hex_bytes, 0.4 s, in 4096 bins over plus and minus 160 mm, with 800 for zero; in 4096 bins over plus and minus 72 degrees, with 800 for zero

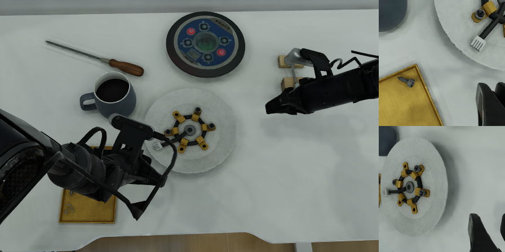R 198 775 392, -64 76 12, 75 59 31, 26. L -80 776 267, 24 88 41, 91 -6 -41, 12. Camera 863, 2 91 41, 100 -2 0

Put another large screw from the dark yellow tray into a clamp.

800800800800800800BD29808ED9048D696A757FFF
